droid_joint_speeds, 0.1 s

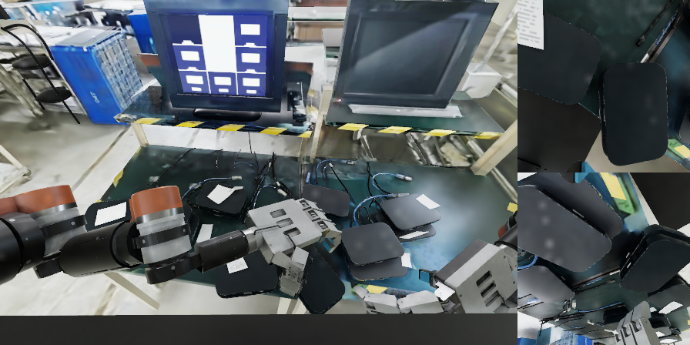R joints 131 -40 34 90 -45 87 -146, 297 -337 133, 67 28 -69, 20 -96 -20, 133, tips -101 -36 149, -159 -194 131, -128 -210 130, -101 -230 127. L joints -140 -102 -18 95 -11 -49 142, 317 -82 160, -13 11 -99, 85 -51 -17, 120, tips -104 42 146, -144 185 138, -113 199 138, -82 213 136. Torso joints 515. Base. Head 0 47. Camera 129 -1 679, 68 1 -73, 0 -100 -1

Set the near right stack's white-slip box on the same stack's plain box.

[0.00, 0.00, 0.00, 0.00, 0.00, 0.00, 0.00, 0.05, 0.000, 0.000, 0.000, 0.000, 0.000, 0.000, 0.000, 0.000, 0.000, 0.000, 0.000, 0.000, 0.41, 0.12, 0.36, -0.47, 0.59, 1.43, 0.08, 0.16, 0.000, 0.000, 0.000, 0.000, 0.000, 0.000, 0.000, 0.000, 0.000, 0.000, 0.000, 0.000, 0.000, 0.000, 0.000, 0.00, 0.00, 0.00]
